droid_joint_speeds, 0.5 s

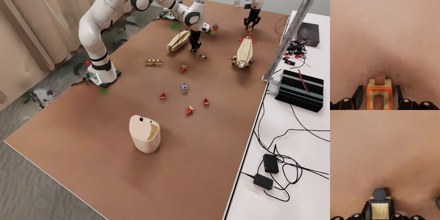R joints 45 48 11 -86 -11 132 5, 407 53 17, 0 0 -100, 83 -56 0, 31. L joints -11 49 17 -86 -17 133 -114, 710 572 21, 0 0 -100, 80 60 0, 50. Camera 861 -1146 848, -33 52 -78, 87 50 -3

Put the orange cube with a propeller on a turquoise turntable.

[0.00, 0.00, 0.00, 0.00, 0.00, 0.00, -0.01, 1.00, 0.00, 0.00, 0.00, 0.00, 0.00, 0.00, 0.00, 0.49]
